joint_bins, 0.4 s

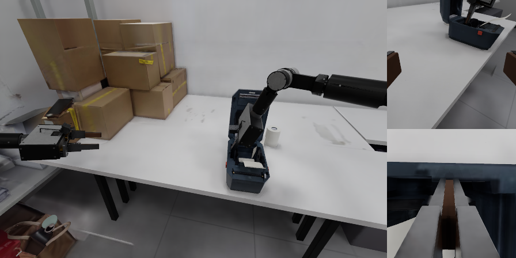R joints 15 82 -14 -58 113 69 -34, 695 -155 102, 18 29 -94, 97 -19 13, 0. L joints -57 73 114 -120 -76 -82 -29, 606 313 199, 32 -92 -22, -93 -35 10, 74. Torso joints 372. Base. Camera 124 0 534, 85 0 -52, 0 -100 0

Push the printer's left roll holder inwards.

129 128 128 129 129 130 127 0 128 128 128 128 128 128 128 255 128 128 128 128
